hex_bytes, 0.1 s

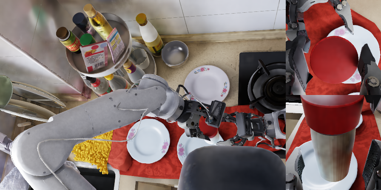R -36 984 219, -100 9 -2, -2 0 100, 77. L -52 921 216, 57 79 -21, -34 -1 -94, 58. Camera 1131, -26 90 34, 96 28 0

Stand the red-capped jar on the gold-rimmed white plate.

8057FF8248008008005E6800800800800800800DB7
